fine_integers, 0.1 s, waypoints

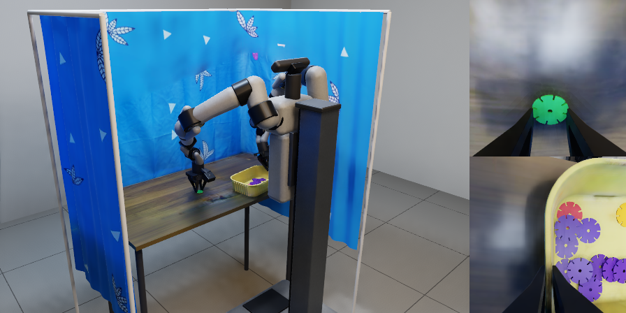R 301 -189 58, -41 3 -91, -18 98 12, 6. L 395 169 15, -1 0 -100, -1 100 0, 30. Camera -1081 1152 824, 73 -59 -34, -63 -78 0
30114,-18907,5827,2873,-27036,-1096,628,39547,16850,1485,156,-31337,-27,2954

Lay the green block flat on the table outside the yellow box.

30125,-18830,5824,2909,-26969,-1108,38,39712,17015,1174,319,-31401,-48,4560
